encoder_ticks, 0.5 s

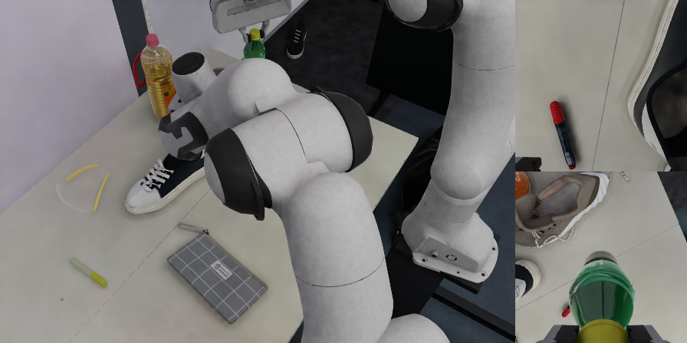R joints -7 17 -5 -100 6 106 61, 586 -358 320, -18 11 -98, -50 -86 -1, 28. L joints -31 34 -3 -103 -13 142 -77, 555 -132 160, -1 -20 -98, 99 16 -4, 78. Camera 26 467 1043, 34 -51 -79, -83 -55 -1
1966,2245,1994,906,2111,3255,2743,28,1699,2438,2019,875,1897,3667,1172,78

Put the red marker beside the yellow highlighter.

1966,2245,1994,906,2111,3255,2743,21,1503,2554,2109,1016,1980,3589,846,78
